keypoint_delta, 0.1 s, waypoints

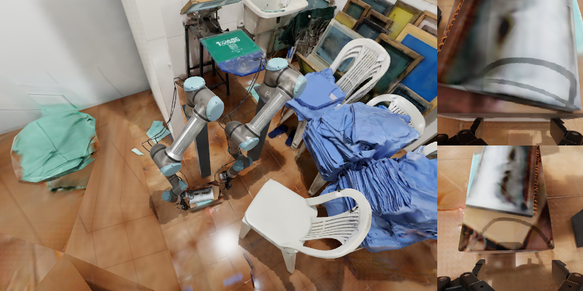R 33 1683 739, -38 92 -9, -32 -4 95, 88. L -262 1782 616, 37 92 16, 34 2 -94, 88. Camera 999, 0 83 56, 100 0 0

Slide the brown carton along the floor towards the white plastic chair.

R500500500500501501500500500 L503500499500500499500500499
